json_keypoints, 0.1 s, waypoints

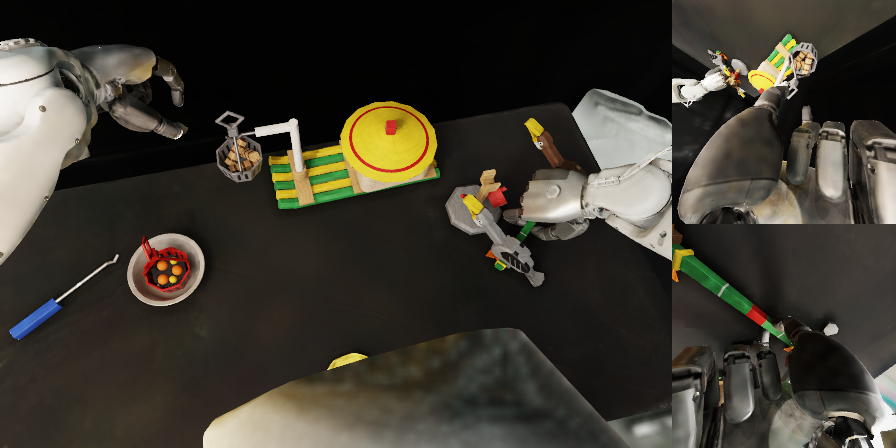R 454 -376 13, 11 -13 -99, -79 -62 0, 11, tips -50 -81 196, -47 -99 196, -28 -75 100, -8 -78 94, 10 -86 82. L 613 168 273, 3 -30 -95, 100 3 2, 36, tips -49 74 196, -47 118 196, -26 77 97, -6 80 93, 13 86 84. Camera 180 34 788, 41 -8 -91, -20 -98 0
{"right": {"points": [441.4, -359.8, 131.6, 466.2, -366.5, 13.4, 441.9, -385.5, 13.4], "thumb": [-49.6, -80.9, 195.9], "index": [-46.8, -98.7, 195.9], "middle": [-28.3, -74.7, 99.6], "ring": [-8.4, -78.0, 93.7], "little": [9.9, -85.9, 81.8]}, "left": {"points": [610.0, 204.4, 387.4, 640.9, 168.6, 273.6, 585.4, 167.1, 272.6], "thumb": [-48.6, 73.7, 196.2], "index": [-47.0, 118.2, 196.4], "middle": [-25.9, 77.2, 97.3], "ring": [-5.6, 79.5, 93.1], "little": [13.2, 86.3, 83.9]}}

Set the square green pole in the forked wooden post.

{"right": {"points": [440.9, -359.5, 146.2, 461.9, -369.9, 28.1, 446.1, -382.2, 28.1], "ring": [-8.4, -78.1, 93.6]}, "left": {"points": [610.4, 204.9, 386.6, 642.0, 168.7, 272.8, 584.1, 167.1, 272.0], "thumb": [-48.2, 74.8, 195.9], "index": [-46.5, 116.8, 196.0], "little": [13.2, 86.3, 83.8]}}
